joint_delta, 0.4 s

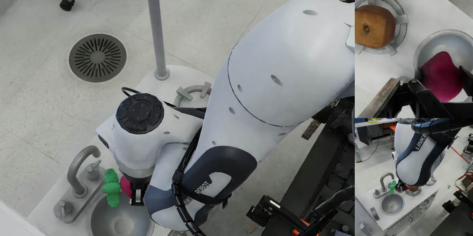R joints 15 66 3 -96 -4 166 -16, 594 205 146, 6 5 -100, -59 81 1, 53. Camera 363 382 1061, 25 -35 -90, -81 -59 0

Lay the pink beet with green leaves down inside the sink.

R572666478688526485598460
